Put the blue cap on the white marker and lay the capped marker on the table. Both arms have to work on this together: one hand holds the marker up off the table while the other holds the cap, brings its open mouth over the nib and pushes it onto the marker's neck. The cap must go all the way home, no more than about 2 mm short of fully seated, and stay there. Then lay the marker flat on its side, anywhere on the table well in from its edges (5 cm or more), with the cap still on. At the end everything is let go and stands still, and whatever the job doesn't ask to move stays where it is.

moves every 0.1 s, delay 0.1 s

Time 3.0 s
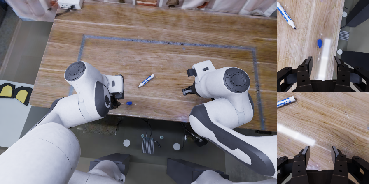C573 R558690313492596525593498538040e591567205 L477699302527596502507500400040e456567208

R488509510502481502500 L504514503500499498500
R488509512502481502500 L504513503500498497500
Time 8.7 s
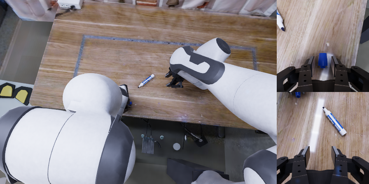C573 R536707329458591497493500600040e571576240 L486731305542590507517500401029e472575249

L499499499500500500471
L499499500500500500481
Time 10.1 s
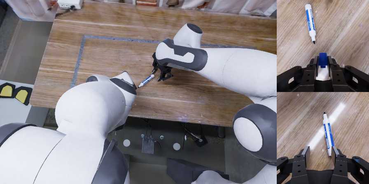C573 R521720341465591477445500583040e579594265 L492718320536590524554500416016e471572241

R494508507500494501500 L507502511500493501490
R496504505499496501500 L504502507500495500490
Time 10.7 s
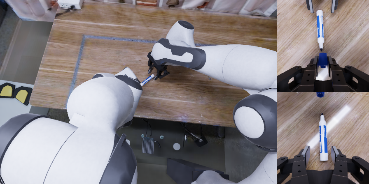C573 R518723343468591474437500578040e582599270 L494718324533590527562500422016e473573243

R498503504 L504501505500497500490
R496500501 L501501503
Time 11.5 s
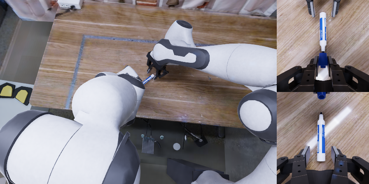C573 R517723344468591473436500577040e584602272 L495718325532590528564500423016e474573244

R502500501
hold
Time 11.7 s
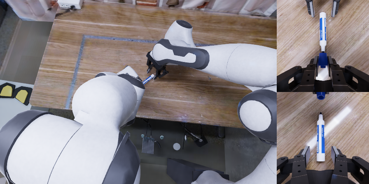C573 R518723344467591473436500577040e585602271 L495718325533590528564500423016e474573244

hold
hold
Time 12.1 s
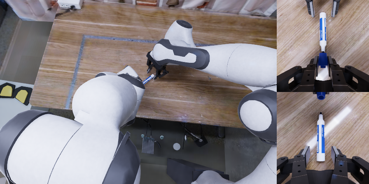C573 R518723344468591473436500577040e585602272 L495718325533590528564500423016e474573244

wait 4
R498502498
R496503497499499500500
R494504496
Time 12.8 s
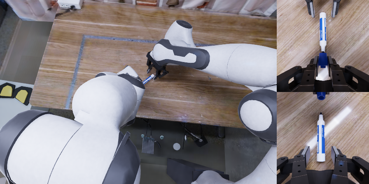C573 R517724343468591473436500576040e585602272 L495718325533590528564500423016e474573244

R494504497e512508505
R495503497e515508505
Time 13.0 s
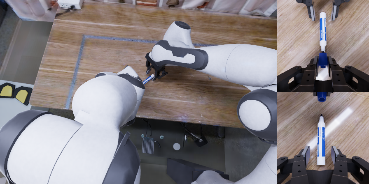C573 R515725342468591472435501576040e587604273 L495718325533590528564500423016e474573244

R498503498
R498505497500500500492
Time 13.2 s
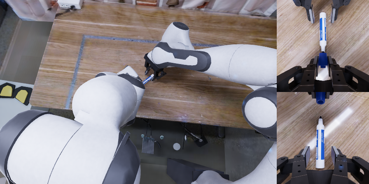C573 R516726342468590472435501576039e588605273 L495718325533590528564500423016e474573244

R493504497500500499492
R494505497500500499495e509508505
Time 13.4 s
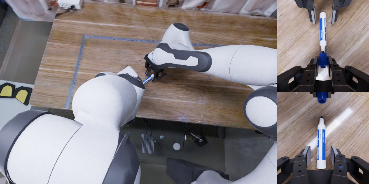C573 R514726341469591472435501576032e588605274 L495718325533590528564500423016e474573244

R498506499e515510505
R500506501
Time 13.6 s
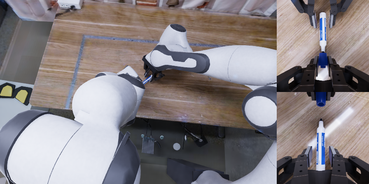C573 R514728341468591472435501576032e591607275 L495718325533590528564500423016e474573244

R501507501
R497505499
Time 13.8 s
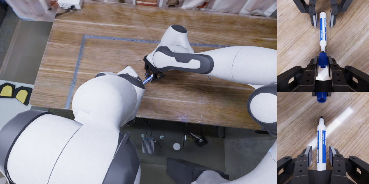C573 R514728341468590472435501576032e592608275 L495718325533590528564500423016e474573244

R498506500e507508504
R501507501e511510504
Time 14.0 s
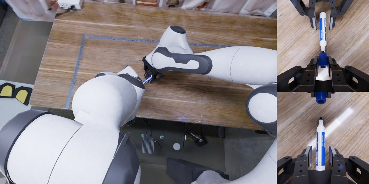C573 R513729340469591472435501576032e592609276 L495718325533590528564500423016e474573244

R501507501
R501506501
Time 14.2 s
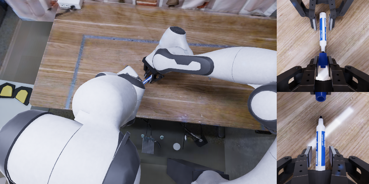C573 R514731340468590472435501576032e594611277 L495718325533590528564500423016e474573244

R498505500
R499507500
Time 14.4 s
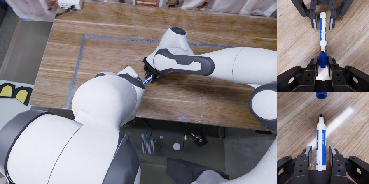C573 R514731341468591472435501576032e594611277 L495718325533590528564500423016e474573244

R499509500e507510504
R500500500
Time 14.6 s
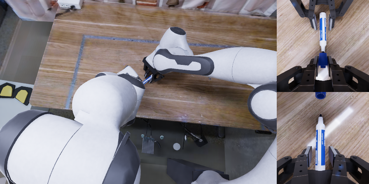C573 R514731341469591472435501576032e595612277 L495718325533590528564500423016e474573244

hold
hold
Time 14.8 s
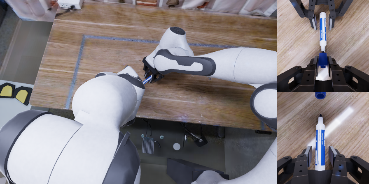C573 R514731341468591472435501576032e596613277 L495718325533590528564500423016e474573244

hold
R500500500500500499468
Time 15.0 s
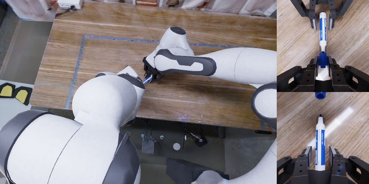C573 R514731341468591472435501576032e596613277 L495718325533590528564500423016e474573244

R500499500500500500468e497497499
R500500500500500500472
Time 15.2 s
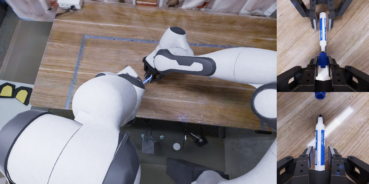C573 R514731341469591472435501576019e596613277 L495718325533590528564500423016e474573244

R500500499500500500481
R500495499500500500483
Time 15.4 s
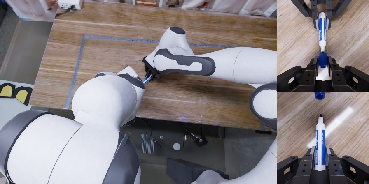C573 R514731341469591472435501576017e595612277 L495718325533590528564500423016e474573244

R500490499500500500483
R501481500500500500483
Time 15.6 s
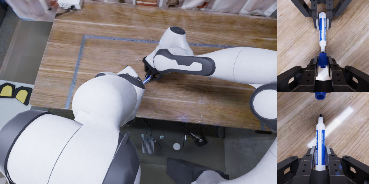C573 R514729341469591472435501576017e595611277 L495718325533590528564500423016e474573244

R501476500
R503476501e511493494
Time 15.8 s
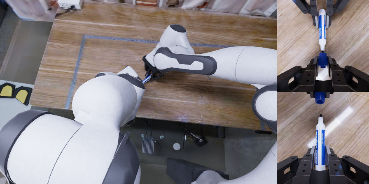C573 R514723341469591472435501576017e596608275 L495718325533590528564500423016e474573244

R505478502e512496495
R507487504
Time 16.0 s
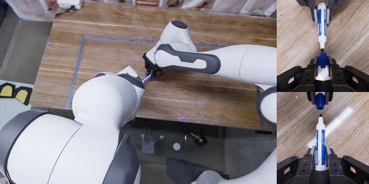C573 R515720342469591472435501576017e598608274 L495718325533590528564500423016e474573244

R506494504
R503497503
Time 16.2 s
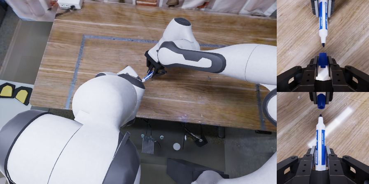C573 R516719343469591472435501576017e599607274 L495718325533590528564500423016e474573244

R503498503
R502498502
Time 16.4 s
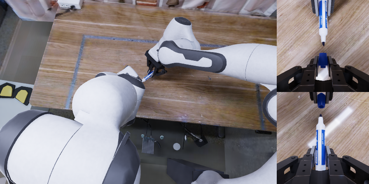C573 R517718343469591472435501576017e599607274 L495718325533590528564500423016e474573244

Re505504501
Re505504501
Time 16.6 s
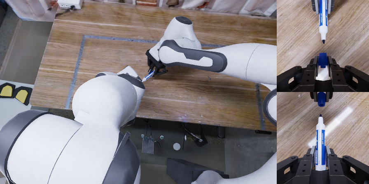C573 R517718343469591472435501576017e600608274 L495718325533590528564500423016e474573244

hold
hold
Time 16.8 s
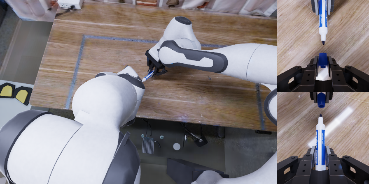C573 R517718343469591472435501576017e600608274 L495718325533590528564500423016e474573244

hold
hold
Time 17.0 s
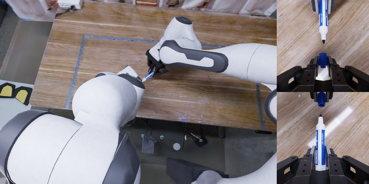C573 R517718343469591472435501576017e600608274 L495718325533590528564500423016e474573244

hold
hold
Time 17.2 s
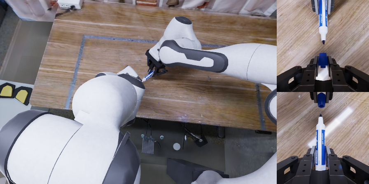C573 R517718343469591472435501576017e600608274 L495718325533590528564500423016e474573245

hold
R498500499 L503500502
R495500497 L506500503
R494500496 L506500504
R495501496 L504501503
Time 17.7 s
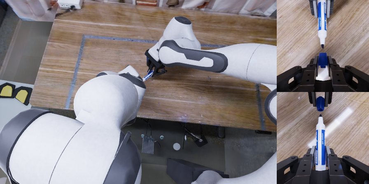C573 R515718342469591472435501576017e600608274 L497718326533590528564500423016e475574245

R496500497 L503500504
R497500496 L505500504
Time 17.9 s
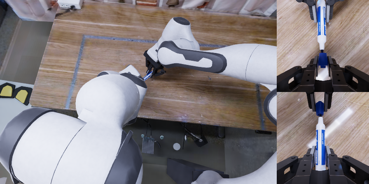C573 R514718342468591472435501576017e600608274 L497718327533590528564500423016e475574246

R495500495e504501500 L506500504
R495500495e504502500 L506500504500500500490
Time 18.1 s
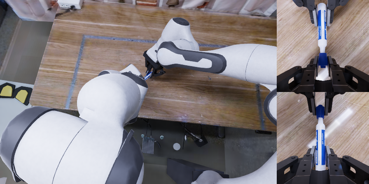C573 R514718341469591472435502576017e600608274 L498718328533590528564500423016e476574246

R493500495499500501490 L506500505501500499490
R491500492 L509499507
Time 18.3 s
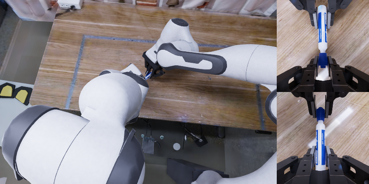C573 R514718341469591472435501576017e601609274 L499718328532590528564501423016e476574246

R488499490498500502490 L511499508501500498490
R485498488498500503490 L513498510501500498490
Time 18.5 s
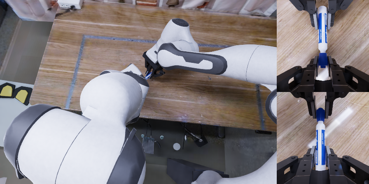C573 R513719340469591472435501576017e601609275 L499719328533590529564501423016e477575247

R485498487498500503490 L514498510502500497490
R482497484497499503490 L516497512502500497490
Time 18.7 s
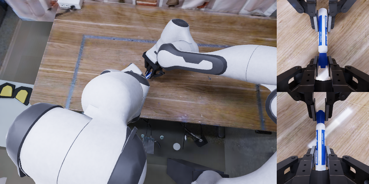C573 R513719341468591472436501577017e601609275 L499719329533590529565501424016e477575248

R482496484497499503490 L516496511502500497490
R500500500500500500490 L500500500500500500490
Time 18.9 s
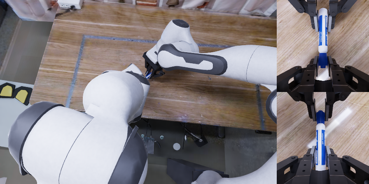C573 R514719341468591473436501577017e601609275 L499720329532590530565502424016e477575248

L500500500
hold
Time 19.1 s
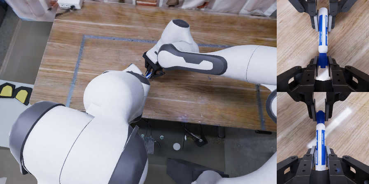C573 R514719341468591473436501577017e601609275 L499720329532590530565502424016e477575248

hold
R499500500 L500501500500500500528
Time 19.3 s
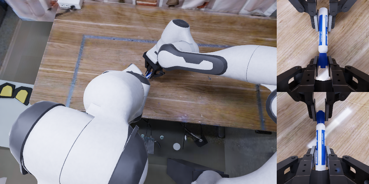C573 R514719341468591473436501577017e601609275 L499720329532590530565502424016e477575248

R499501500 L500501500500500500528
R499505500 L498498498500500500528
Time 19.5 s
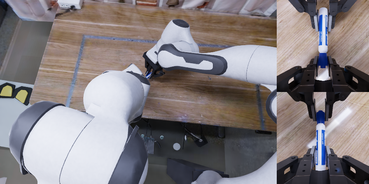C573 R513719341468591472436501577017e601609275 L499720329532590530565502424025e477575248

R501508501 L495495496500500500520
R501515501 L491490492499500500511
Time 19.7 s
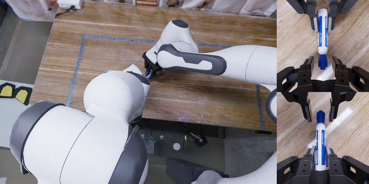C573 R513720340468590472436501577017e601610275 L499719329532590530565502424043e477575247

R501520501 L488487490
R500520501 L488486489
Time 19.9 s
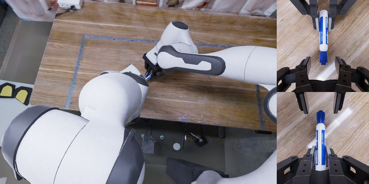C573 R513725340468590472436501577017e601613276 L496716326532590529565501424045e474573243

R500517502 L488487489
R501511503 L488488488
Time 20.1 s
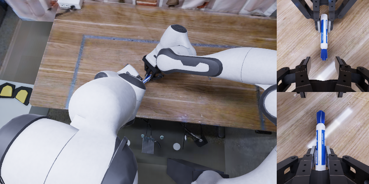C573 R513728340468590472436501577017e600614277 L494714324532590529565501424045e471571240

R501508502 L488487489499500500500
R500506501 L488486489
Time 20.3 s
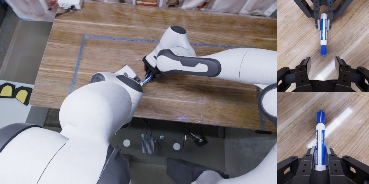C573 R513729340468590472436501577017e600615278 L492712323532590529565501424045e469570237

R500504501 L489487489498500500500
R501503501501500500528 L491490491
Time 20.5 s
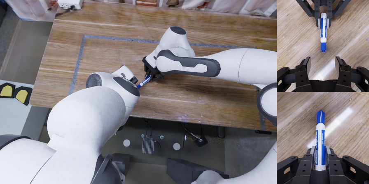C573 R513730340468590472436501577017e600615278 L489709321532590528565500424045e466569232

R501502502501500500528 L493492493
R501501501501500500528 L496496496
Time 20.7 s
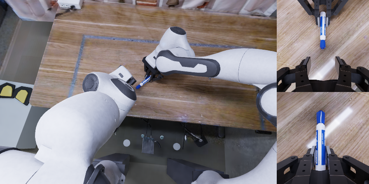C573 R513730341468591472436500577031e600615278 L488707320532590528565500424045e464568230

R501499500500500500519e505503500 L498498497
R501492501500500500509e506499498
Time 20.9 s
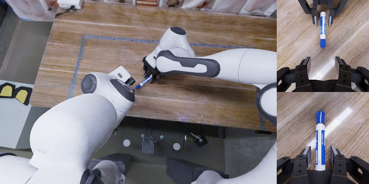C573 R513730341468591472436500577045e601616278 L488707319532591527565500424045e464568229

R502486501
R504480503
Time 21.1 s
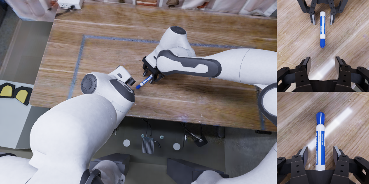C573 R513727341467590473436500577045e602614277 L488707319532591527565500424045e464568229

R505479502
R504482502
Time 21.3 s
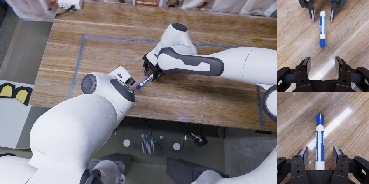C573 R514723342468591473436500577045e602613276 L488707319532591527565500424045e464568229

R504487501
R503492500
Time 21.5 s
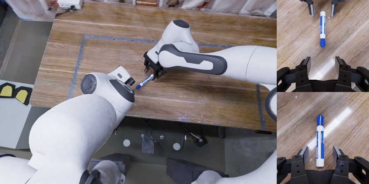C573 R515720342468591473436500577045e603611275 L488707319532591527565500424045e464568229

R503493501
R503493501
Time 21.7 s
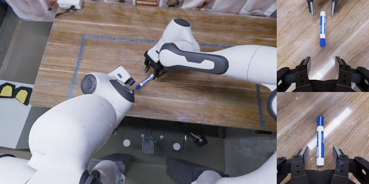C573 R515719342468591473436500577045e603611275 L488707319532591527565500424045e464568229

R503492502
R503492502
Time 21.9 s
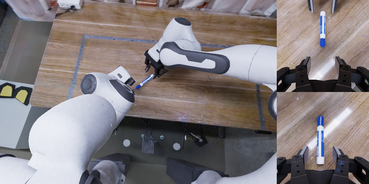C573 R516717343468591473436500577045e603610275 L488707319532591527565500424045e464568229

R504493502
R503495501
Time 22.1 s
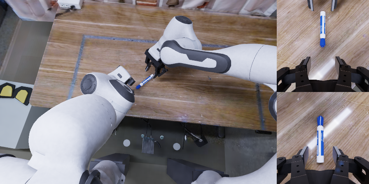C573 R516716343468591473436500577045e603610274 L488707319532591527565500424045e464568229

R502497500
hold
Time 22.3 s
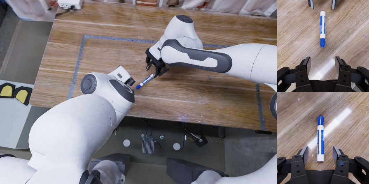C573 R516716343468591473436500577045e603609274 L488707319532591527565500424045e464568229

hold
hold
